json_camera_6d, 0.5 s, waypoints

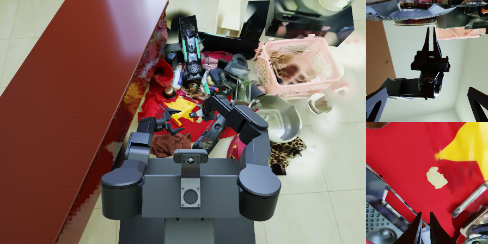R 131 -28 1361, -5 33 94, -27 -91 30, 10. L -11 -11 1305, 98 -17 1, -17 -94 31, 100. Camera 1368, 0 -34 -94
{"right": {"position": [0.131, -0.028, 1.361], "rotation": [-0.963, 0.235, -0.135, -0.266, -0.915, 0.304], "gripper": 0.010}, "left": {"position": [-0.011, -0.011, 1.305], "rotation": [0.041, 0.306, 0.951, -0.170, -0.936, 0.308], "gripper": 0.100}}

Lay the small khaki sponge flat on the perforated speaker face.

{"right": {"position": [0.126, -0.034, 1.361], "rotation": [-0.987, -0.155, -0.049, 0.132, -0.940, 0.315], "gripper": 0.009}, "left": {"position": [-0.011, -0.011, 1.305], "rotation": [0.042, 0.306, 0.951, -0.171, -0.936, 0.308], "gripper": 0.100}}
